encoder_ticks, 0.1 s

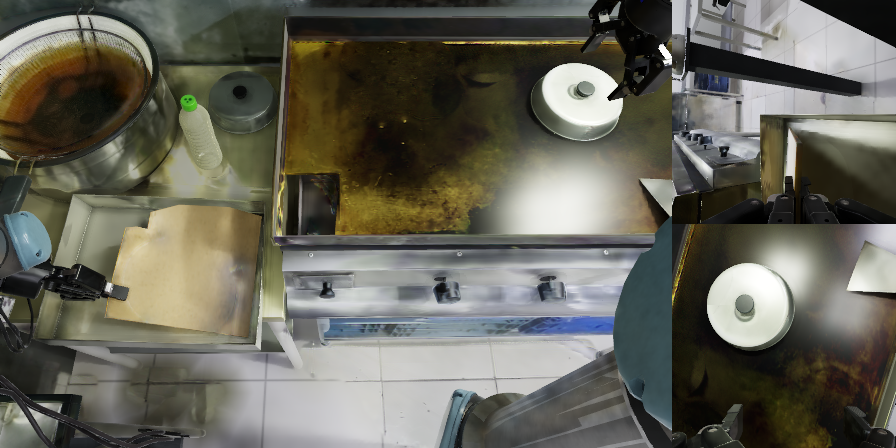R joints 66 -83 99 -110 -87 -129, 564 -391 392, 8 3 -100, -96 -27 -9, 82. L joints 114 -62 131 -123 -137 41, 306 372 141, -8 -83 -55, -3 56 -83, 6. Camera 79 -2 926, 41 0 -91, 0 -100 0
2802,1108,3169,798,1061,580,82,3341,1340,3543,653,494,2514,6

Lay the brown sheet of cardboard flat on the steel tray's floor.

2802,1108,3169,798,1061,580,82,3352,1381,3555,562,513,2534,28
